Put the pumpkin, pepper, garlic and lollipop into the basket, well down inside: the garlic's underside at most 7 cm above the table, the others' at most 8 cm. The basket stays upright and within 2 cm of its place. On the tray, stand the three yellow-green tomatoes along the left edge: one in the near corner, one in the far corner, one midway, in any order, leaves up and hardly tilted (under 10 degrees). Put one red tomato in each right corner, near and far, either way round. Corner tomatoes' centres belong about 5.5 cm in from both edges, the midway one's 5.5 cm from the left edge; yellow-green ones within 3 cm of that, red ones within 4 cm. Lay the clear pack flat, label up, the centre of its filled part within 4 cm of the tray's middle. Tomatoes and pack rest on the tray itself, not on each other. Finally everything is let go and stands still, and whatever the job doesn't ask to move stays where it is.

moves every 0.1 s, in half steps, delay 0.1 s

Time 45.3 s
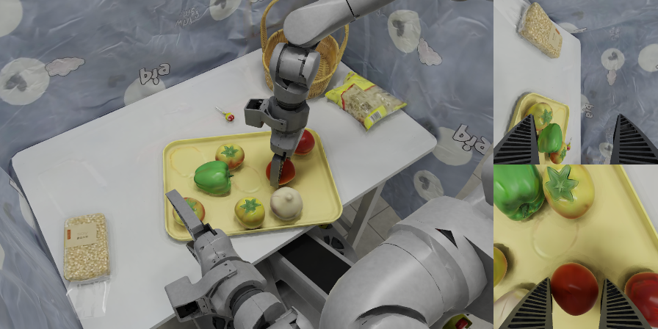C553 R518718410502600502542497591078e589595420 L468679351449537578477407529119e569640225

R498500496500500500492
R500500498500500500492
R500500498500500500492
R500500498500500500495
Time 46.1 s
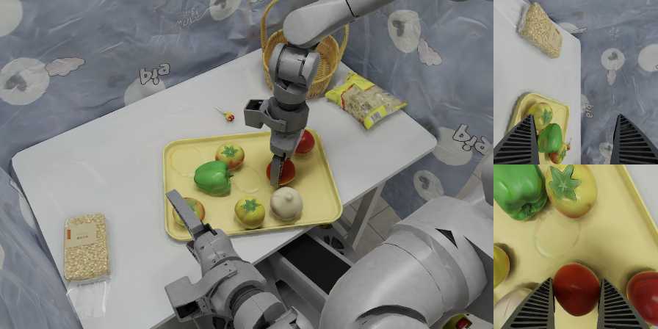C553 R517717409502600502542497591072e589595420 L468679351449537578477407529119e569640225

R504426500500498500500
R508432496502494502500
R516444491502494502500
R512468494
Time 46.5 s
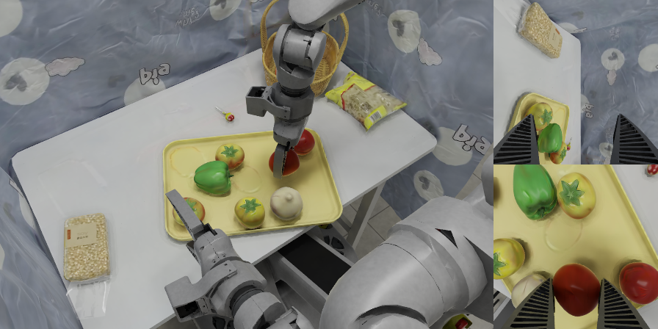C553 R519705407502600502540498591072e591588420 L468679351449537578477407529119e569640225

R502486504
R500496504
R500496504
R500496502
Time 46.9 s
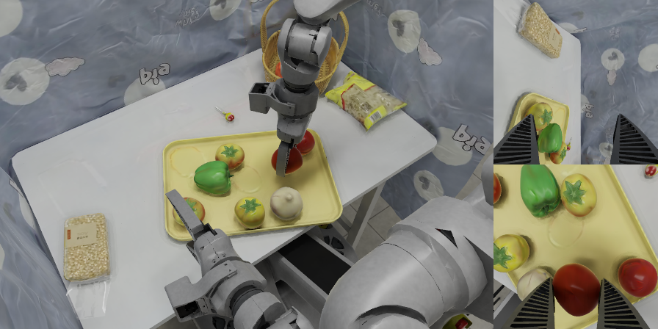C553 R520703406501600502540498592072e593586420 L468679351449537578477407529119e569640225

hold
hold
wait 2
R514490487500498500500
R527482475500496500500
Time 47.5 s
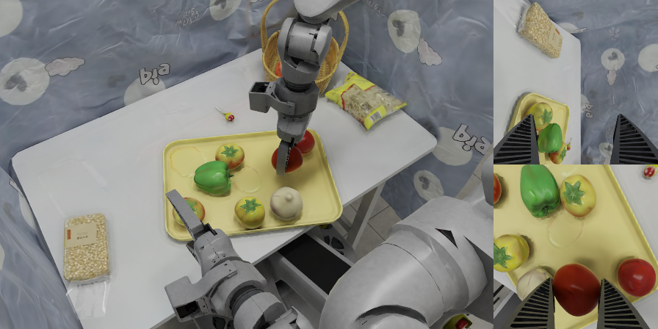C553 R520702406502600502539497592072e594585420 L468679351449537578477407529119e569640225

R537484465500496500500
R542490460500496500500
R548500458500494500500
R548508458e526476499
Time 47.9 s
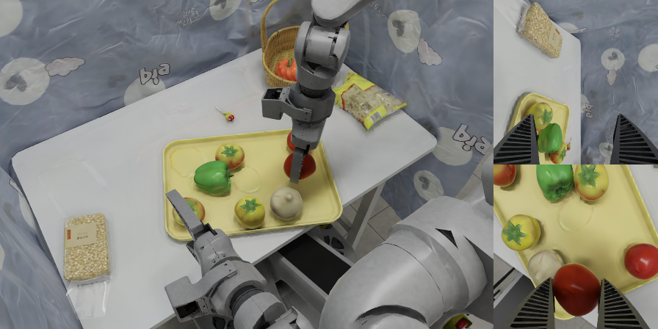C553 R528699398502600502535498593072e598581420 L468679351449537578477407529119e569640225

R543524462500496500500e516484499
R533534465502494502500
R525546475500494500500
R519550483
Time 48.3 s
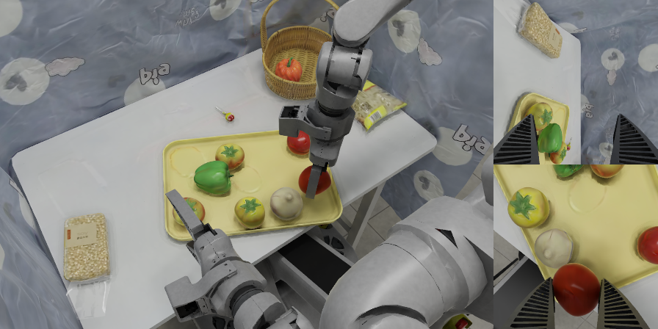C553 R535704391501600503532497595072e602579420 L468679351449537578477407529119e569640225

R514546487
R510528488
R506524492
R504528496e490502498
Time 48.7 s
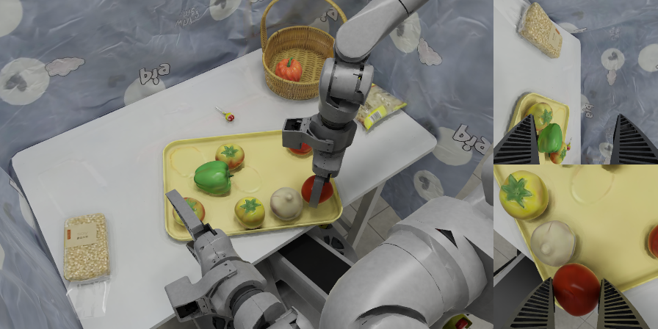C553 R537710389501600503531497595072e601583421 L468679351449537578477407529119e569640225

R504528496e488502498
R498520500
R498516502
R502518500
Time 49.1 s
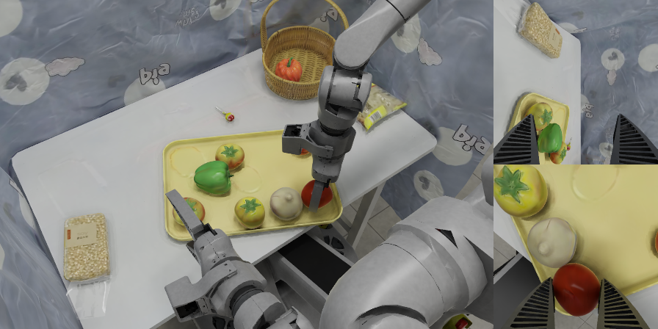C553 R537714389502600503531497595072e600584421 L468679351449537578477407529119e569640225

R502518500
R502518498
R502518498
R502512500500500500517
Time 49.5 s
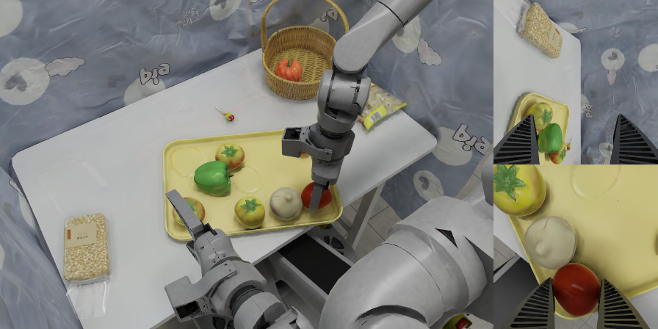C553 R537716389502600503531497595072e599585421 L468679351449537578477407529119e569640225

R502508500500500500517
R502506500500500500511
R502506498
R502506498
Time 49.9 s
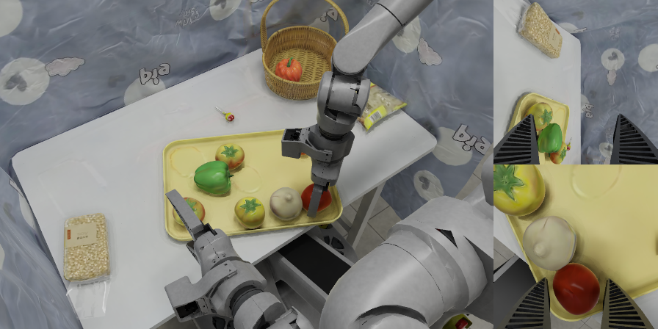C553 R537717389501600503530497595088e599586421 L468679351449537578477407529119e569640225

R502504498
hold
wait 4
R502476500
R502452500
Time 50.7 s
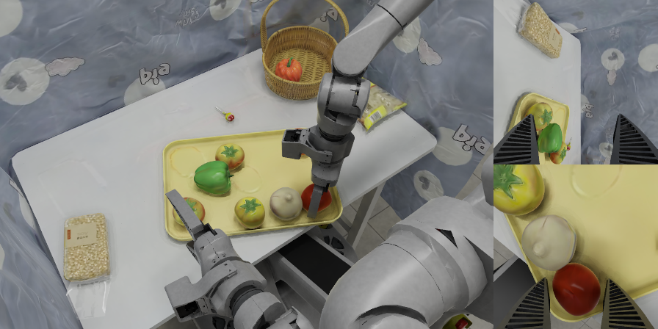C553 R538717389502600503531497595088e599585421 L468679351449537578477407529119e569640225

R488426502498494496500
R474412503498488492500
R456430502500486488509
R444452498499484486509
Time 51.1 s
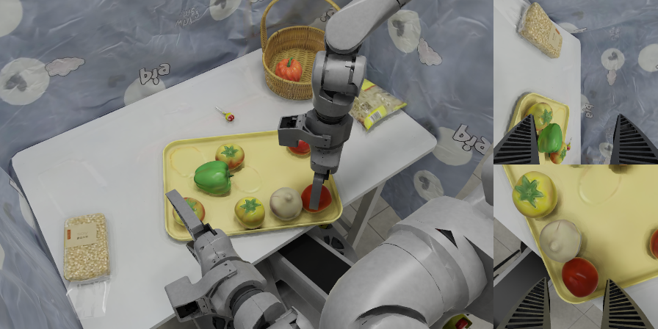C553 R535704388506600500526498597090e596579419 L468679351449537578477407529119e569640225

R462476498500490492505
R468492493500492492500
R464494489498490490500
R460494490498490492500
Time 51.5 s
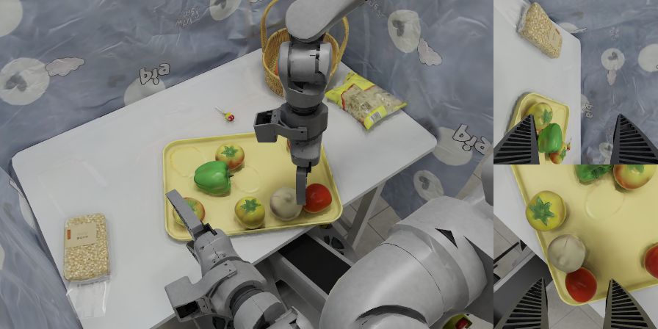C553 R527700388513599501519496598096e583578414 L468679351449537578477407529119e569640225

R476498491498494494500
R480500491
R480502489e471496481
R480502489500498498500e473492479
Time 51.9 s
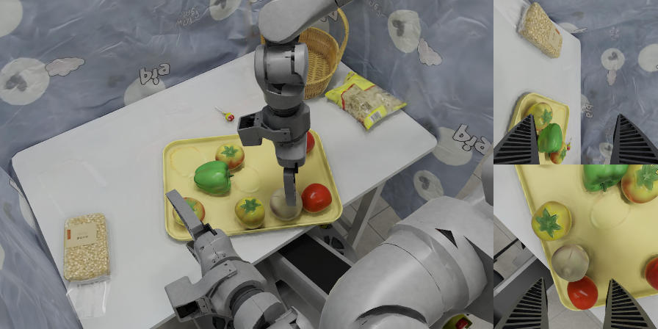C553 R522700386517599500515497599096e575580411 L468679351449537578477407529119e569640225

R484500501
R486498501
R490500498498498498500
R490502496
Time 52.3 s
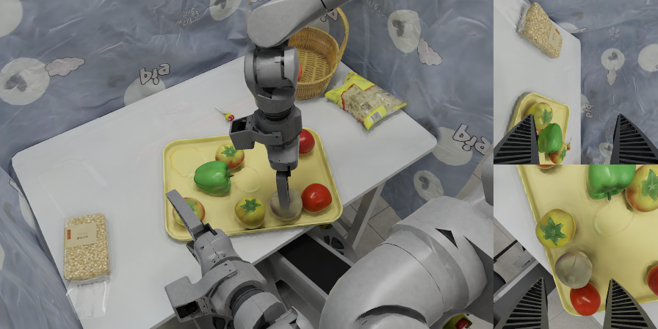C553 R519701386517598501514496599096e570580408 L468679351449537578477407529119e569640225

R488502494e481490483
R490500494e483482481
R490494504
R492494506
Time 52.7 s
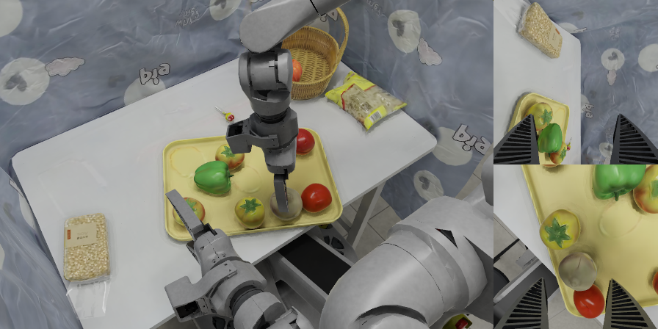C553 R518702384519598500513498599096e568580405 L468679351449537578477407529119e569640225

R494496506
R496496504
R496496504
R498496502
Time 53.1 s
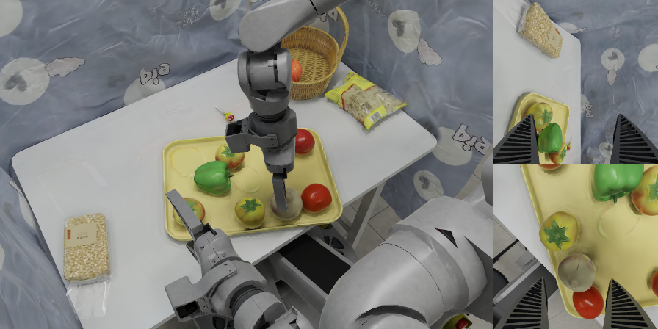C553 R517702384518598500513497599096e568580405 L468679351449537578477407529119e569640225

hold
hold
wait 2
R504520500
R508540500
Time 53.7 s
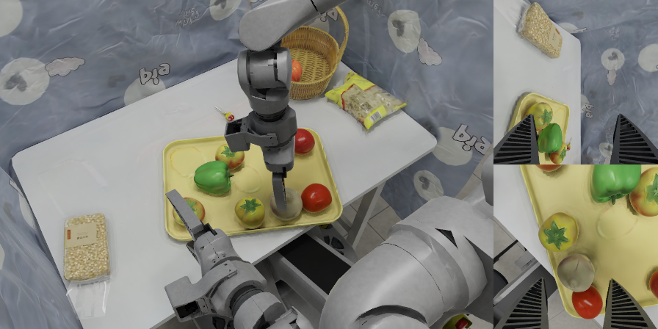C553 R517702385518598501514497599096e568580405 L468679351449537578477407529119e569640225

R514556497
R516560493
R514558493
R514552493
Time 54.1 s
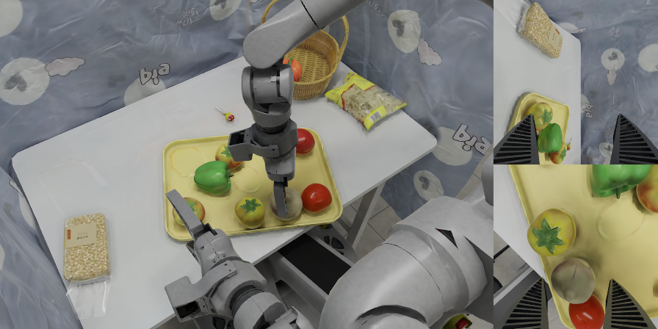C553 R518711386518598501514496599096e568585407 L468679351449537578477407529119e569640225

R510532492500498498495
R506514492500498498495
R502504496500500500492
R502504500500500500492
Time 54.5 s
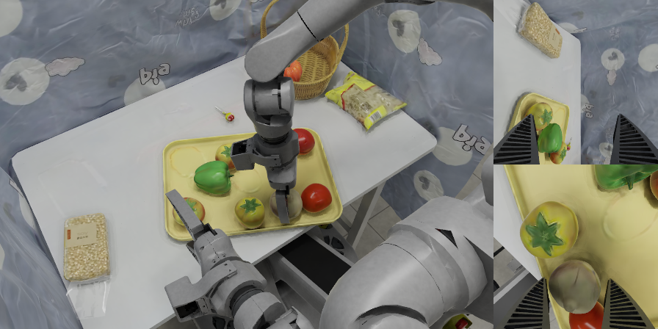C553 R519716385518598501513496599090e567588407 L468679351449537578477407529119e569640225

R504502500500500500492
R504502498500500500492
R502502500500500500492
R500502500500500500492
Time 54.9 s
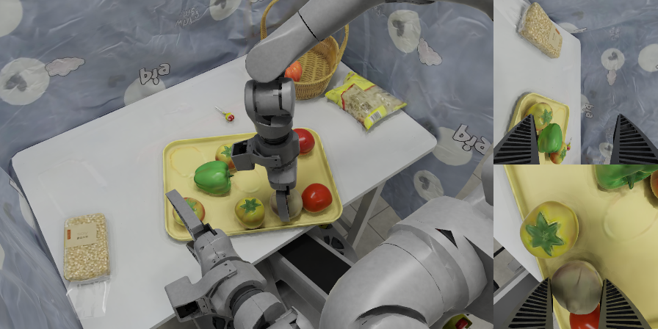C553 R520717384518598501513496599077e567588407 L468679351449537578477407529119e569640225

R500500500500500500492
R500500500500500500492
R500500500500500500495
R500500500500500500495
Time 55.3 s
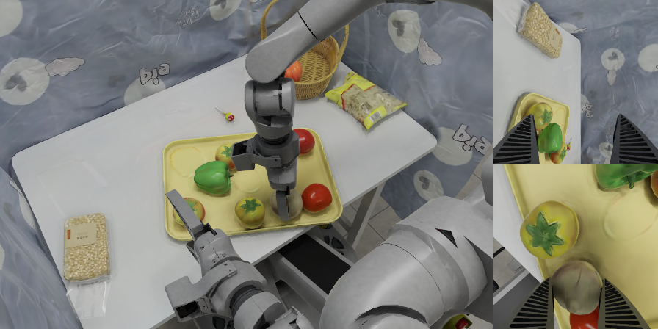C553 R520717384518598501513496599074e567588407 L468679351449537578477407529119e569640225

R498480500500500500506
R496460500
R496442512
R497434520
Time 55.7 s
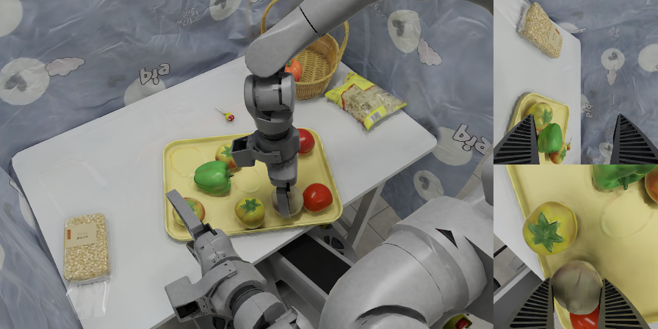C553 R520713385518598501514496599075e568586407 L468679351449537578477407529119e569640225

R497456514
R494482502
R494492496
R496494494
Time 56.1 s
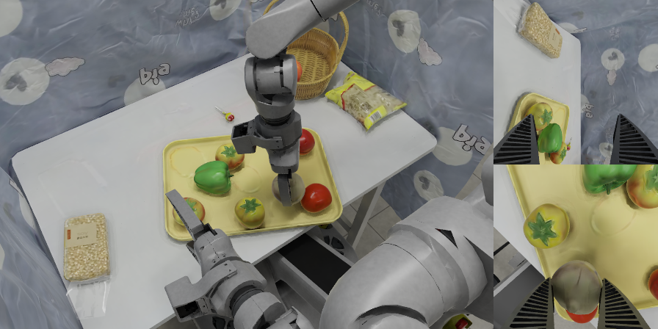C553 R520707388519598502513496599075e569582407 L468679351449537578477407529119e569640225

R494494494
R494494494
R498496496
hold
hold
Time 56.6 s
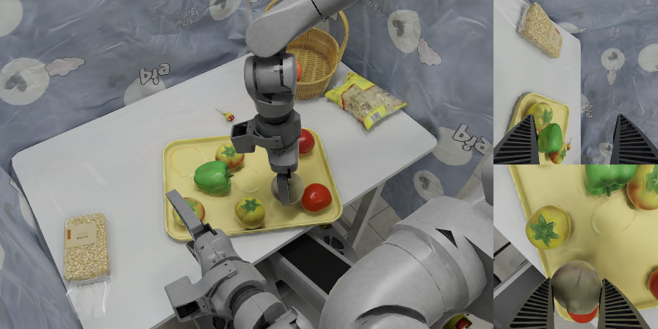C553 R519706388518598501513496599075e570581407 L468679351449537578477407529119e569640225

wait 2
R503486518
R508474538
R508472562504496500500
R511472570506494500500
R513476572506496500500
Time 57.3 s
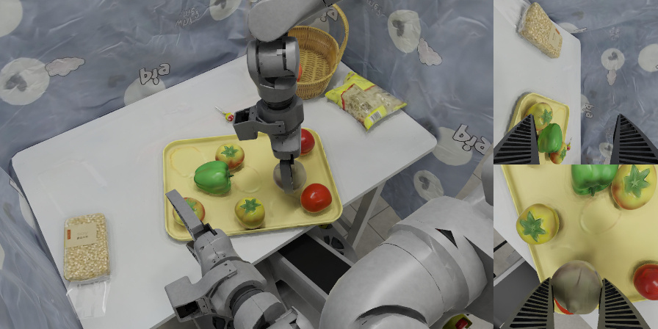C553 R521701395518598503511495599075e572580409 L468679351449537578477407529119e569640225

R515480571506496500500e516486505
R515484571506496500500e514486505
R515482575510494500500
R517486575508496500500
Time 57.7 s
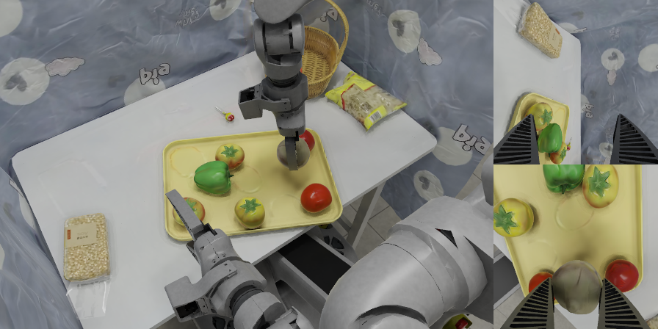C553 R524697409518598508507491599075e576579411 L468679351449537578477407529119e569640225

R517486571506496500500
R521492569506496500500e516492507
R521494567506496500500e514486503
R515490573508494500500
